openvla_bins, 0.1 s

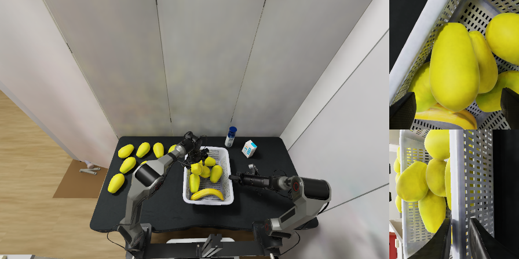R 205 268 924, -79 5 62, 53 56 63, 14. L 9 192 926, 7 63 78, 83 -47 30, 82. Camera 977, 3 -64 -76

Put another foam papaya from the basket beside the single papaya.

128 128 128 128 128 128 14 128 135 134 126 126 129 212
